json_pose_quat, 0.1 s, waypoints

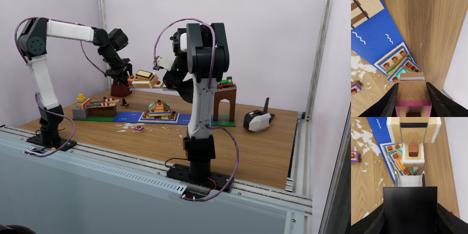R 295 -73 205, 47 52 -71, 86 -9 50, 39. L 343 161 176, 47 -25 -85, 86 -9 50, 31. Camera -722 -550 503, 85 38 -37, 41 -91 0
{"right": {"position": [0.295, -0.073, 0.205], "rotation": [0.009, -0.634, -0.673, -0.382], "gripper": 0.039}, "left": {"position": [0.343, 0.161, 0.176], "rotation": [0.258, 0.731, 0.623, 0.102], "gripper": 0.031}}

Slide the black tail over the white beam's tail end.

{"right": {"position": [0.302, -0.064, 0.205], "rotation": [0.006, -0.640, -0.668, -0.380], "gripper": 0.027}, "left": {"position": [0.343, 0.162, 0.176], "rotation": [0.261, 0.733, 0.620, 0.101], "gripper": 0.018}}
